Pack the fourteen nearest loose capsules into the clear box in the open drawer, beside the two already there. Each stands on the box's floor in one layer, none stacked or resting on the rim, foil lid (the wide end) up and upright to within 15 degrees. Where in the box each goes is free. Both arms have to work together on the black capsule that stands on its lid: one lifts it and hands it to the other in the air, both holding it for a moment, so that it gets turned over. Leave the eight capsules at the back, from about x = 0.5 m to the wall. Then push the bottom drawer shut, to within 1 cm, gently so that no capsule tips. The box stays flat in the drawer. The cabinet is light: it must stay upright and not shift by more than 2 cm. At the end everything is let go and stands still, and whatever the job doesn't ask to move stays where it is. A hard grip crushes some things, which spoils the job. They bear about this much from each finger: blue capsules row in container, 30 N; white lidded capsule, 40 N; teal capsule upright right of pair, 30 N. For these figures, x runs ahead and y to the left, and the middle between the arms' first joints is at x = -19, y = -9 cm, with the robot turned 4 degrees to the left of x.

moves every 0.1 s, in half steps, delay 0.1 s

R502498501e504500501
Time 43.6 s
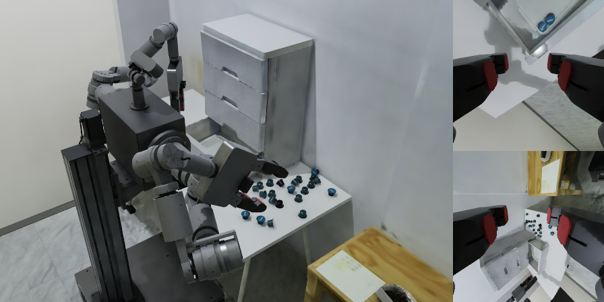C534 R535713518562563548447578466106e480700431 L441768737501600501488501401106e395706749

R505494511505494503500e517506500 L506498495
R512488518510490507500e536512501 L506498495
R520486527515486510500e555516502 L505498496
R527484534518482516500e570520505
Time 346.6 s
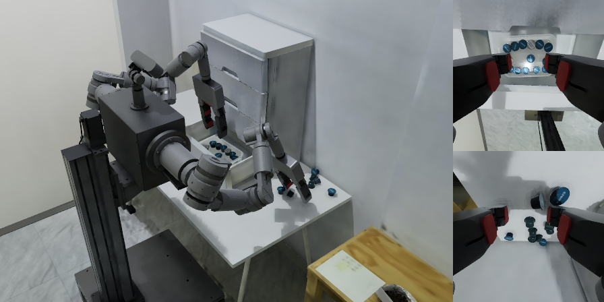C534 R582816637535590525442500582106e532746550 L488770708515598513556502417101e432711720

R481496496 L492474494505504493507e490478517
R490494500498500503500 L497486498e489476519
R504480505 L498494499
R515466510
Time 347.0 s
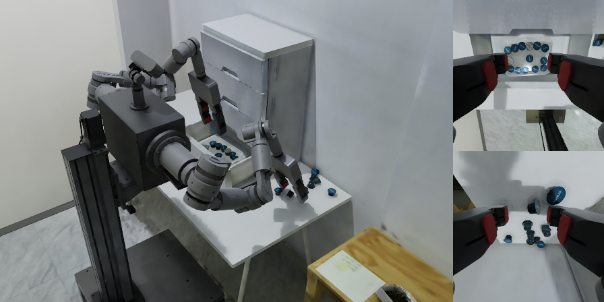C534 R579814637533592523443499582106e532744552 L488767706518597514554502416106e431708722

R527460507
R537458499
R545470488 Le493490510
R550484482 Le492490511
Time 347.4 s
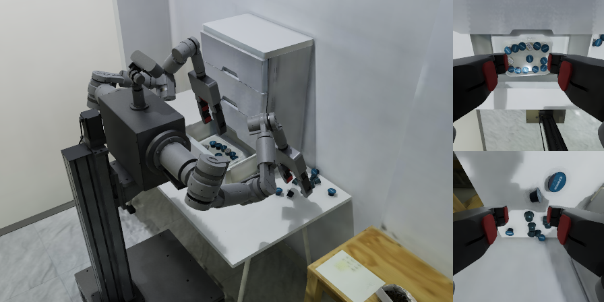C534 R585807638533591524442499582106e535739554 L487767706518597514554502416106e431707722

R538492485
R521496491
R509498494
hold
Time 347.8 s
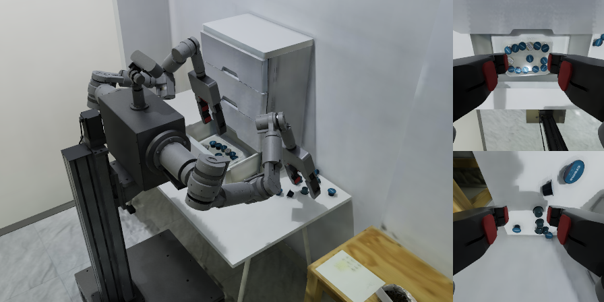C534 R591806634533592523443500582106e538737552 L487767706518597514554502416106e431706723

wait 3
R503506502 L496510509500498503500
R507510507 L491520516503496507500
R510520510 L479540529506490512500
R512526511 L471558541510484517500
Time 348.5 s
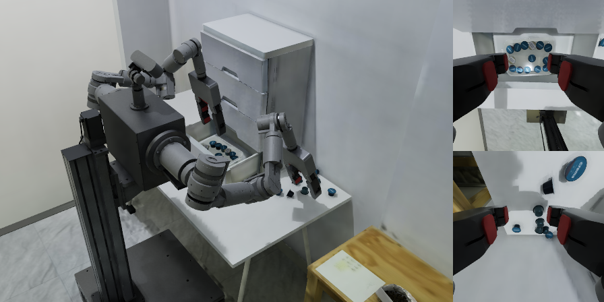C534 R593808635533592523443500582106e538737552 L485771710513598516557506418106e431707723

R509530509 L463572552511480523500
R504534505 L461578558513478524500
R502532501 L465578553512480521500
R500526500 L466576547513484519500e509544477
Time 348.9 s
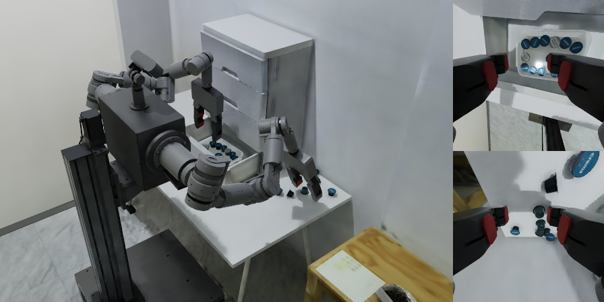C534 R594813637533592523443499582106e537738552 L478784721496597525566521428106e431711722

R497516493 L478570534510488514500e506550477
R495510489 L489566519504492508500
R492506484 L496554509
R488504479 L500546503
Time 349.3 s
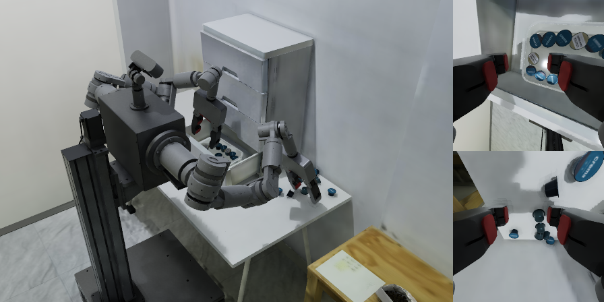C534 R593816636533591524442499582106e536741550 L474798726486595529569530434106e432719718

R486504478 L502534501e496534488
R486502478 L502524501e499532484
R487502476 L503514500
R487502476 L511508491
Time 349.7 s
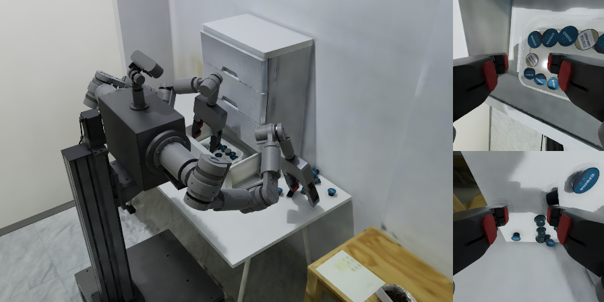C534 R590816632533591524442500581106e536745547 L474805727486594529569531434106e432724716

R487502476e490518493 L518502486
R488502479499500502500e491516496 L522500483
R488502479 L523500482
R487500481 L523500482e516498470
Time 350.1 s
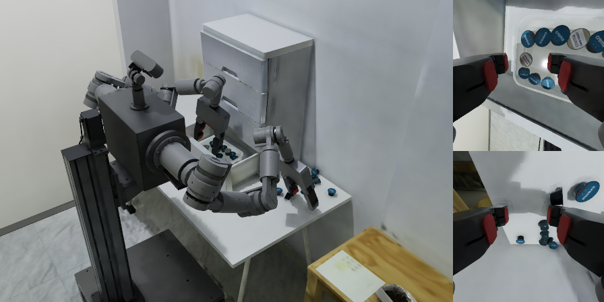C534 R588817626532592523443500582106e535748544 L478806723485595529569531434106e434724712

R488500479499500502500 L524498480e518498468
R489500477 L524498480
R488500479499500502500 L523498482
R486502478 L523498482
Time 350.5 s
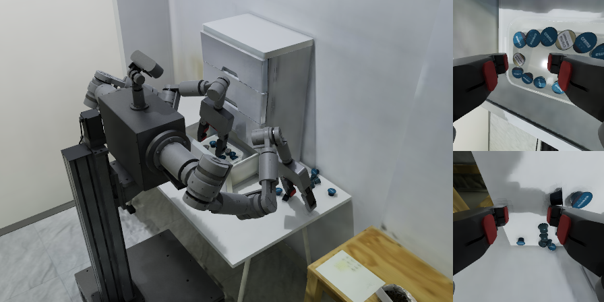C534 R585816623531592523442500581106e535750542 L483805720485595529569531434106e438722707

R491500481499502502500 L524500480
R495500487 L524500480
R501488496 L522498479
R503478500 L519498479
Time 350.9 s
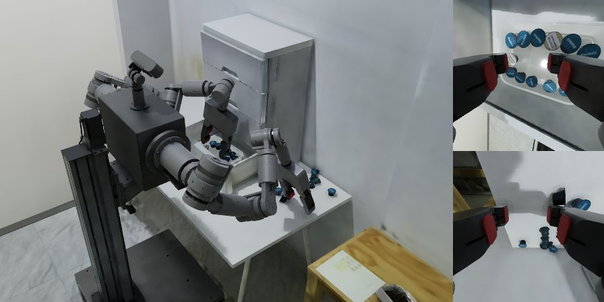C534 R583816620531593522442500582106e535750541 L487806716485595529569531434106e440719702

R499460502499502502500 L514498483e509496474
R495448504498504503500 L510498490e506502482
R470454511497516508500 L502494497
R447466516495528511500e476464571 L496488502
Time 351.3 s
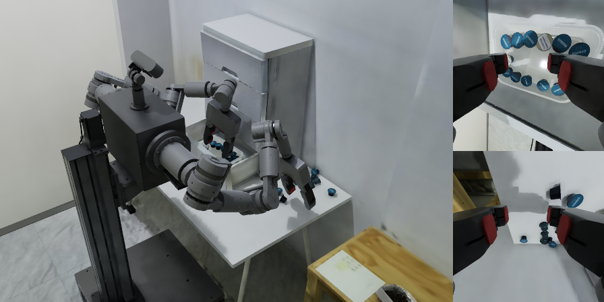C534 R582807621529594519448499585106e535745548 L490805713486595529569531434106e442717698

R430484519494536513500e464464578 L494466501
R423496522494540513500 L496448499
R445500515495530511500 L495426497497506493500
R466498510495518507500 L494414491494510488500
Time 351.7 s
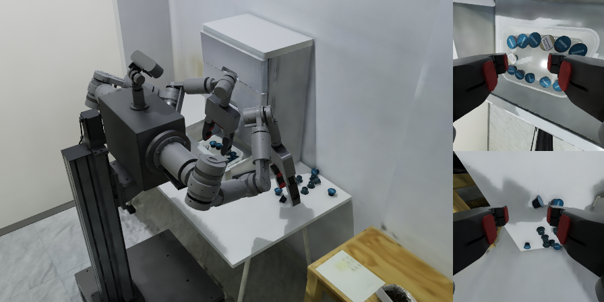C534 R567806625524597508470499596106e530738560 L489795712488595529568529433106e441714701

R487500505499508502500 L492408487488518482500
R496500502e512492494 L490404486485522477500e467488577
Re517492490 L492410484484524474500e465480581
L490418486487524474500
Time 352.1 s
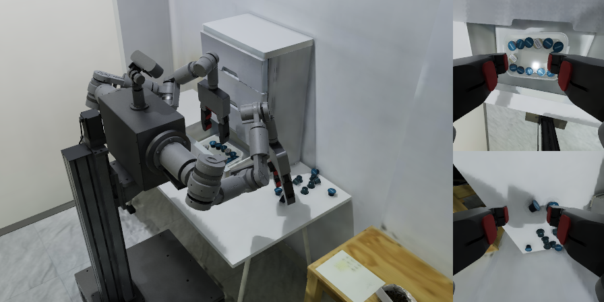C534 R566806624523597506474500596106e529736562 L488775709508598519560511421106e437712711

L493444490491516481500
L495466494495510489500e477476540
L498484496498504496500e484476530
L500494500
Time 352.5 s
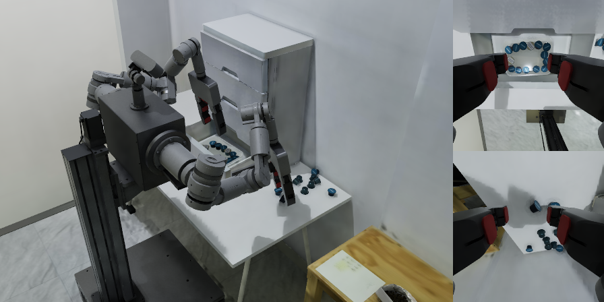C534 R566806624523597506474500597106e530736562 L487766708519597514554502416106e433710720

hold
hold
hold
R499500502497488500500
R499500502494474501500
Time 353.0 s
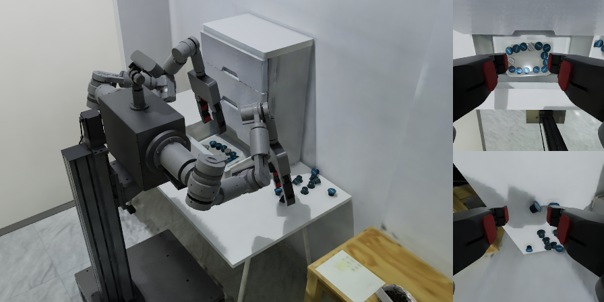C534 R566806624523597506471501596106e531735562 L487767708518597514555502416106e432709721

R498500506488444499500
R499500509484420498500
R499500512481404499500
R500500510481398499500
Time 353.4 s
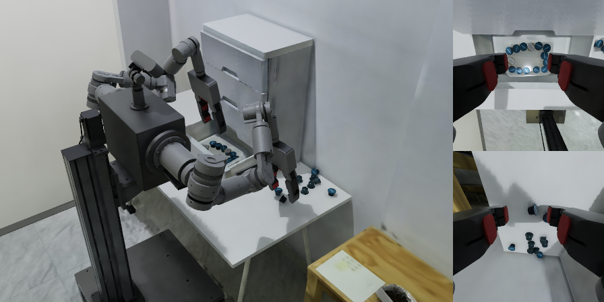C534 R565806626520598507426510567106e534732560 L487767708518597514555502416106e432709721

R497498510482394497500
R497500510485394497500
R497500510485394497500
R499500509485394497500
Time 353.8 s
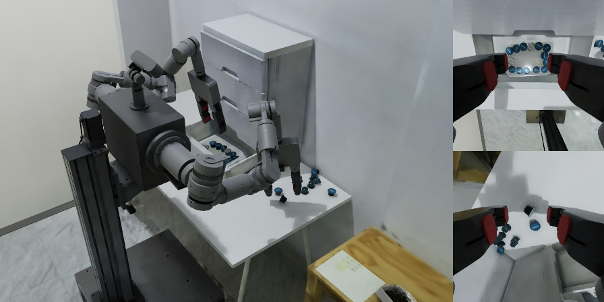C534 R565806628515599509401515493106e538728559 L487767708518597514555502416106e432709721

R497500510488402496500
R497500510491410496500
R497500508494436498500
R499500504497460498500
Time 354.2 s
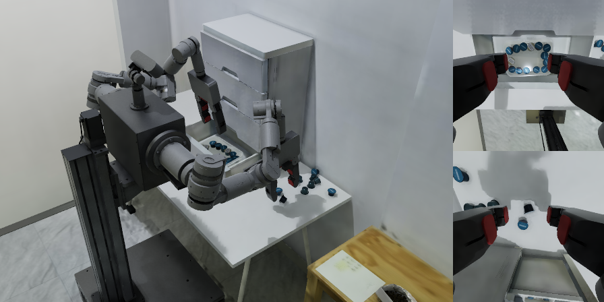C534 R565806630511599510422515439106e537727559 L487767708518597514555502416106e432709721

R500500503498482499500
hold
hold
hold
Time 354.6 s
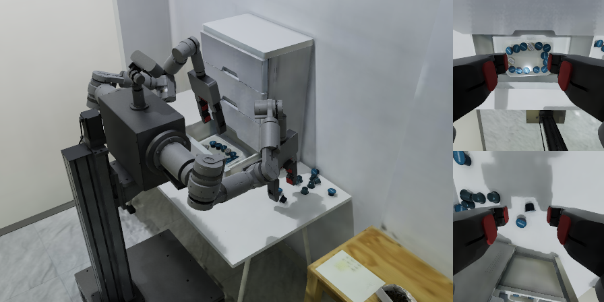C534 R565806631510599510431515429106e536728560 L487767708518597514555502416106e432709721

hold
R498506499
R500510497
R501520498
R498530499
R500534500
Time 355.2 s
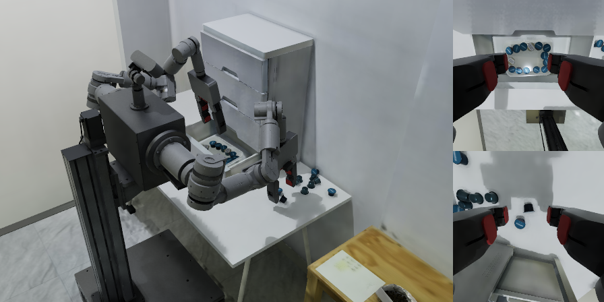C534 R565809630510599510431514429106e536730560 L487767708518597514555502416106e432709721

R500536500
R503532500
R503526500
R502518501500500500495
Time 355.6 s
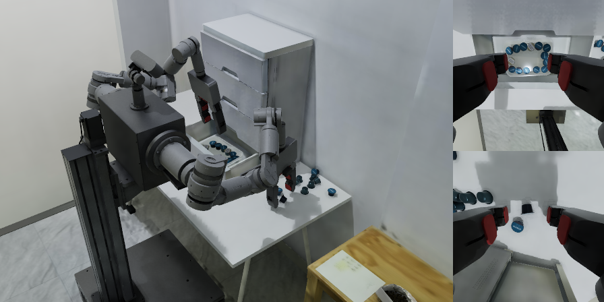C534 R565815631510599510431515430106e535733558 L487767708518597514555502416106e432709721

R500512500500500500495
R500508500500500500495
R500504500500500500495
R502504501500500500495
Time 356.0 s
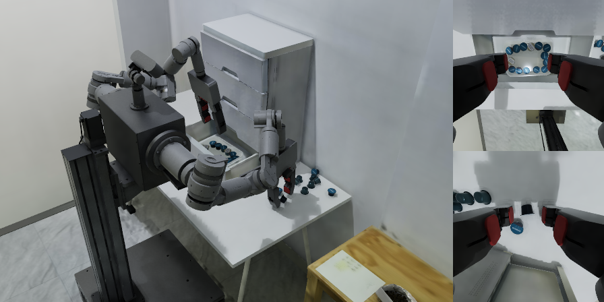C534 R565817631510599510430515430097e535734558 L487767708518597514555502416106e432709721

R502504501500500500495
R500504500500500500495
R500504500500500500495
R500504500500500500495
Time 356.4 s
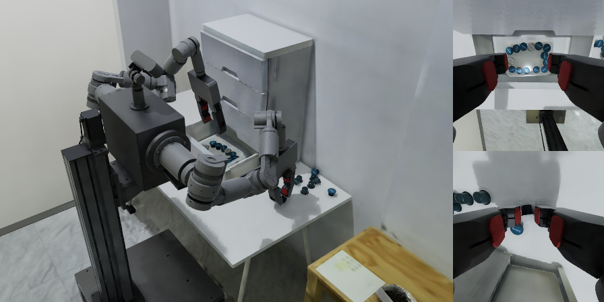C534 R565818631510599510430515430079e535734558 L487767708518597514555502416106e432709721

R500506500500500500495
R503504500500500500495
R501504498500500500495
R500502500500500500495
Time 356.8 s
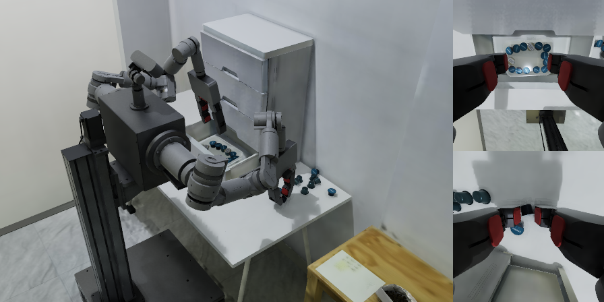C534 R565819631510599511431515430030e535734558 L487767708518597514555502416106e432709721

R500502500500500500495
R502504501500500500495
R502504501500500500495
R500506503500500500495
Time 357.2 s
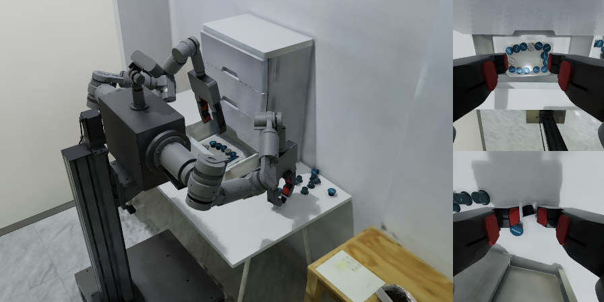C534 R566819631511599511430515430020e535735558 L487767708518597514555502416106e432709721

R500508500500500500495
R500506500500500500496
R500506500500500500495
hold
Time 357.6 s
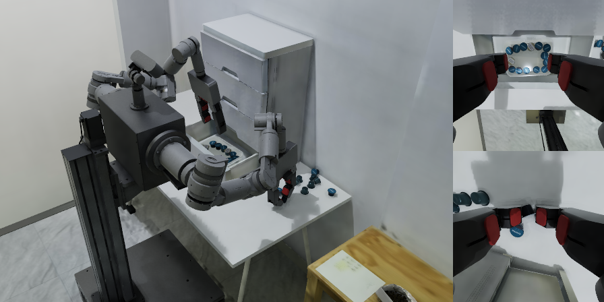C534 R566821631511599511430515430012e534735558 L487767708518597514555502416106e432709721

hold
R498494499
R498488499500500500507
R498474499
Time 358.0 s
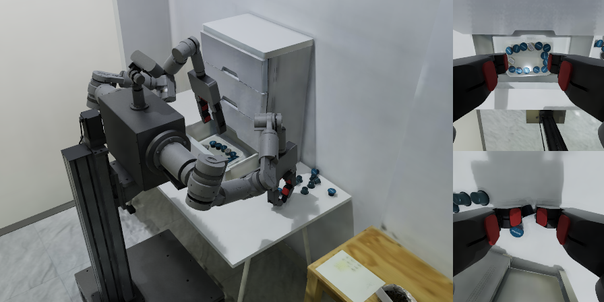C534 R565821631511599510431515430011e535734558 L487767708518597514555502416106e432709721

R500460497
R498454499
R497454498
R498468499
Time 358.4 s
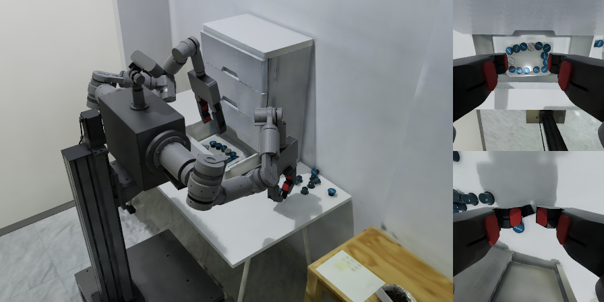C534 R565812630511599510431515429011e536731559 L487767708518597514555502416106e432709721

R500480500
R500492500
hold
hold
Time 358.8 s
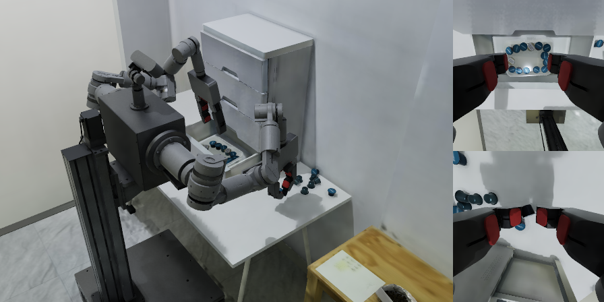C534 R565809630511599510431515429011e537730559 L487767708518597514555502416106e432709721

hold
R502492497 L506502487497502498500
R506486492 L514504473492502497500
R502470480505502503500 L530508440485504494500
R499456470507504507500 L546510415480506491500e500508500
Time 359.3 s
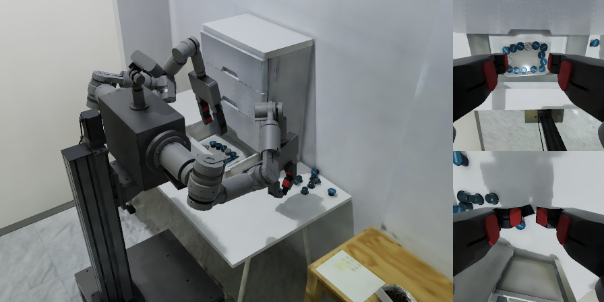C534 R565806629510599512431515430011e538730557 L490767702521597508553496415106e432711720

R477442467516508516500 L555512395475508487500e500516497
R452434471525512523500 L561512386472510485500
R432428479531516529500 L562508382472510488500
R420426482531516532500 L560504381472508488500
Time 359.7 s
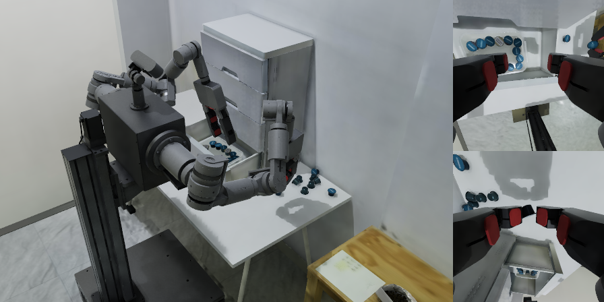C534 R557792623497596528422515439011e542734548 L502770679529595488546475415106e433715718

R415424489531516532500 L557492381472508488500
R415428489530514534500 L555482382475508487500
R424450500525512530500 L553474381476508488500
R433472511519508526500 L549474383478506489500
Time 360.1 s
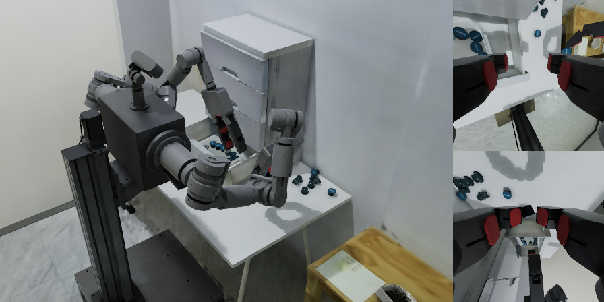C534 R540777622480585549414508450011e542742542 L514767654537588469538456419106e435720712

R450502526511504515500e486532478 L544488404481506492500e505502489
R463524535505502506500e487528481 L538504422487504494500e500500500
R476526527 L528512451492502497500
R487518518 L516516477
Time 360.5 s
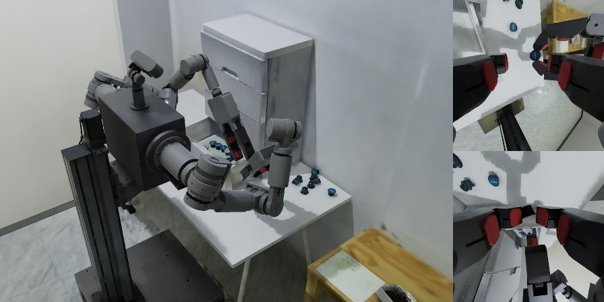C534 R532781627475581553412504452011e539748539 L522767637539582459533446423106e436722709

R496508509 L507510493
R499502504 Le496496509
Le497494510
hold
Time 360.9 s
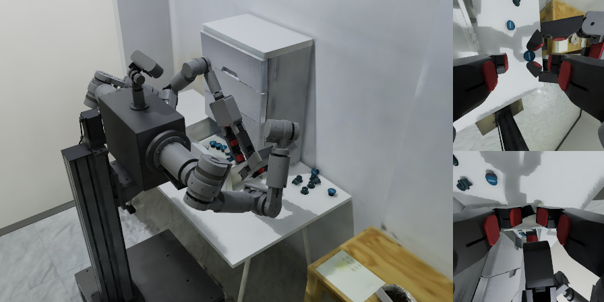C534 R531781628475581553412504452011e538749539 L523768635539582458533445423106e436722708

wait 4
L502506497
L507512493
L519524487
L526534481e502502497
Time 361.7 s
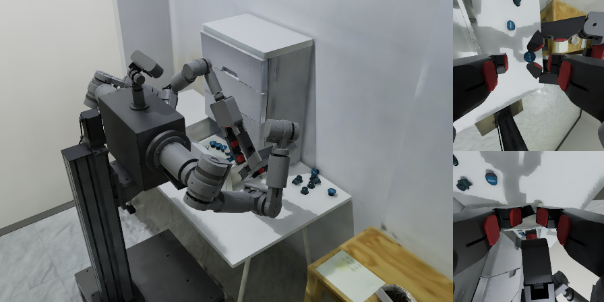C534 R531781628475581553412504452011e538749539 L524770636539582459534446423106e436722708

L528540478500500500495e501504496
L528542478500500500495
L523538482500500500493
L514532483500500500493
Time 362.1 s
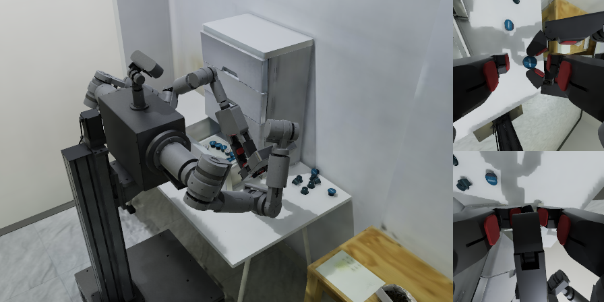C534 R531781628475581553412504453011e538749539 L530779631539582459533445423081e437724706

L510522490500500500493
L506514495500500500493
L504510498500498500493
L502504497500500500493
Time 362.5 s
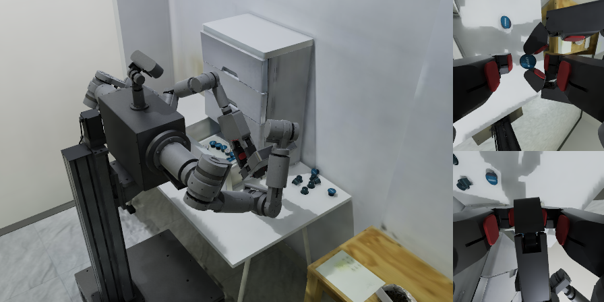C534 R531781629475580554412505452012e538749539 L532782628540582459533445423050e437725704

L503504500500500500493e500494507
L501502498500500500493
L501502498500500500493
L503504500500500500493
